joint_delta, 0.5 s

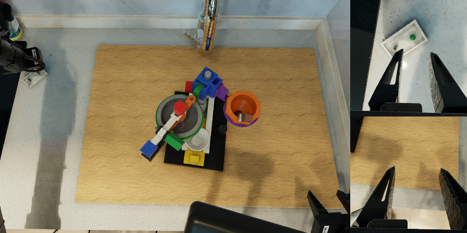R joints 41 68 -32 -16 -26 2, 306 -195 177, 71 22 -67, 30 -95 1, 48. L joints 27 118 -108 37 -8 -8, 459 534 65, 29 17 -94, 49 -87 -1, 26. Camera 194 62 706, 34 10 -93, 27 -96 0

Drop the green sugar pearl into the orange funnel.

R500500500500500500501 L500521491490498493501
